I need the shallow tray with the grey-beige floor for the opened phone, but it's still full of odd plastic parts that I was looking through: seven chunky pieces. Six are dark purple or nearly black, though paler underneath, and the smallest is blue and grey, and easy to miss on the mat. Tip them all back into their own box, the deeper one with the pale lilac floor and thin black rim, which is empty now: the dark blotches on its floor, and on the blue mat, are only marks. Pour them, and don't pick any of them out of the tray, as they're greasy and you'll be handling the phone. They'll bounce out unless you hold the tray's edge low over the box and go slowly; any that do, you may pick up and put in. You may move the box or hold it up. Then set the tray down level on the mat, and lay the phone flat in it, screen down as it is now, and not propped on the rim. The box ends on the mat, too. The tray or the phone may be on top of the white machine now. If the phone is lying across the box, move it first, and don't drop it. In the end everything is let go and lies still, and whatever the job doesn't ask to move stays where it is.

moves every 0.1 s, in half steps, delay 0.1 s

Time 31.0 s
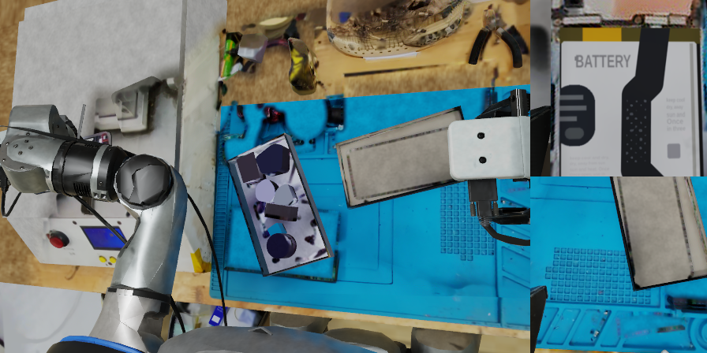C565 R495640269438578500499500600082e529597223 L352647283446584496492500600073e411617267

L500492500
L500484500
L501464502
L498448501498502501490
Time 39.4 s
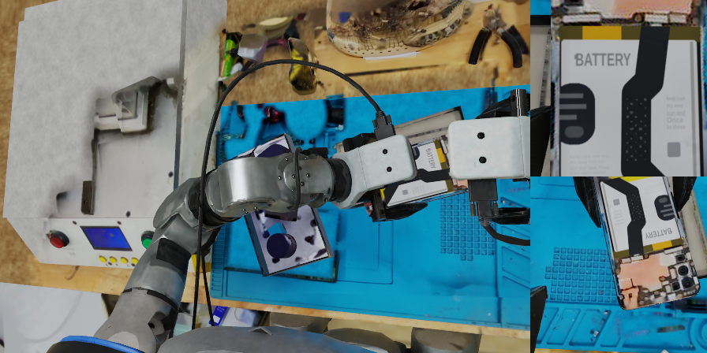C565 R495640269438578500500500600082e529597223 L478664273564577509517498402073e411635259

L487520523
L482528533
L482534533
L486534528503502501490
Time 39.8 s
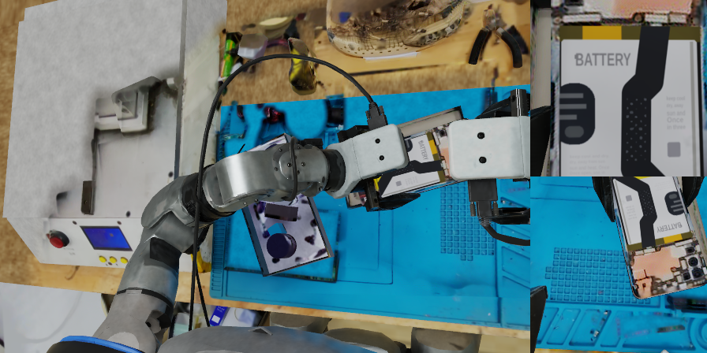C565 R495640269438578500500500600082e529597223 L475669278563577509518496402073e408634260

L491524518
L489522510
L487520504501500504490
L488516502
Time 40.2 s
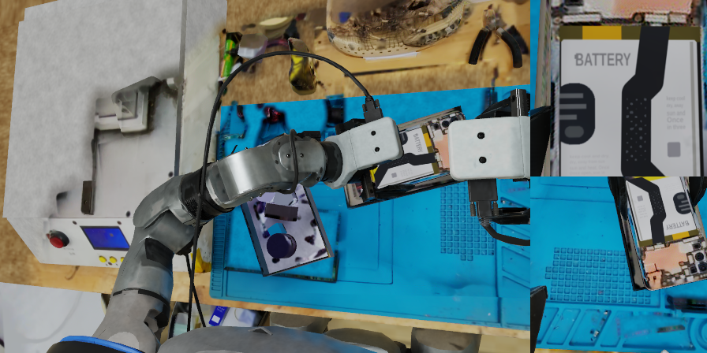C565 R495640269438578500500500600082e529597223 L473673280563577509518497402073e405634260

L487512500499500504490
L487510500500502506490
L485510499500502506490
L487510498500500513490
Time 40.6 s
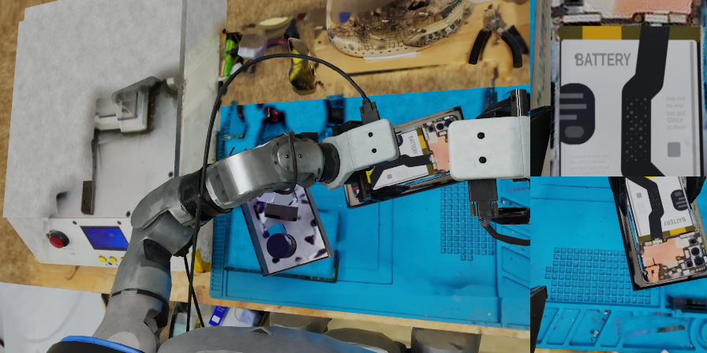C565 R495640269438578500500500600082e529597223 L471675279561579507517496402073e405633260

L488510502499500517490
L494510500497500518490
L496512501497500516490
L496510499497500511490
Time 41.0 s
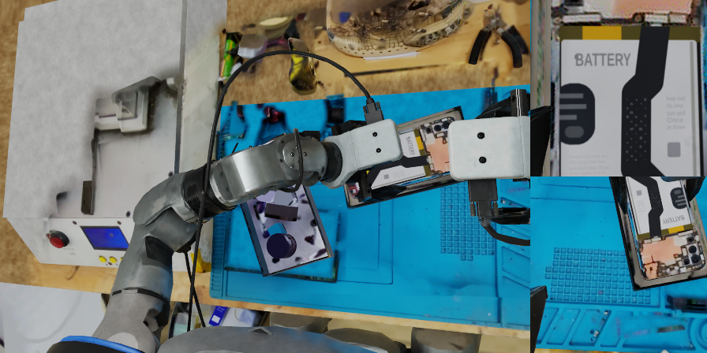C565 R495640269438578500500500600082e529597223 L470676279554584507517497402073e407632260

L496506499500500506490
L496502499
hold
hold
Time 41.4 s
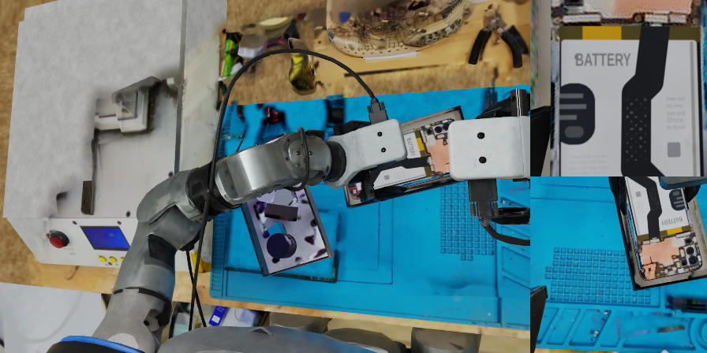C565 R495640269438578500500500600082e529597223 L470676279553585507517497402073e408632261

L497498499
L498496501
L498496501
hold
hold
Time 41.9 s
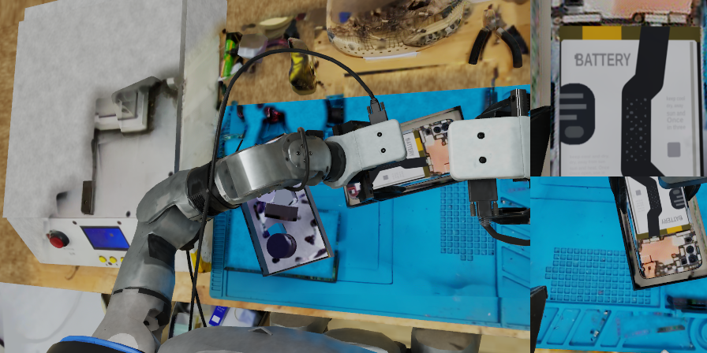C565 R495640269438578500500500600082e529597223 L470676279552585507517498401073e408632261

hold
L500498500500500500514
hold
hold
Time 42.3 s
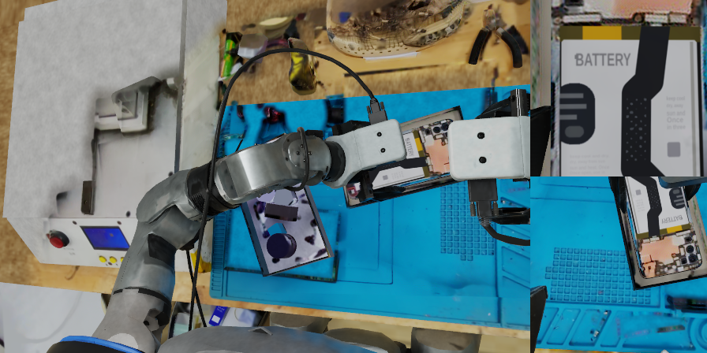C565 R495640269438578500500500600082e529597223 L470676279552585507517498401075e408632261

hold
L499504498498500501496
L497504499
L498500501
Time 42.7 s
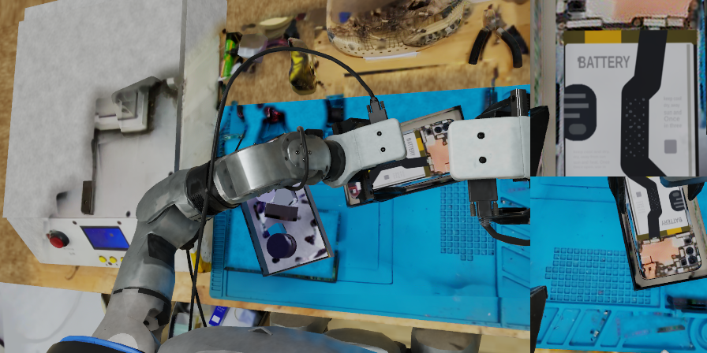C565 R495640269438578500500500600082e529597223 L470675280552585507517498401074e408631261

L500496500
L500488500
L498482501
L500468500502500499508
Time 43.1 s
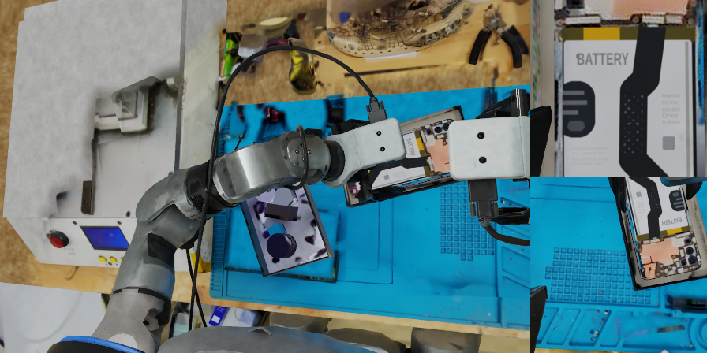C565 R495640269438578500500500600082e529597223 L470674279552585506517497402074e408631262

L500458500502500499508
L487440498501506502505
L477428493499512504500
L461412483496522508500
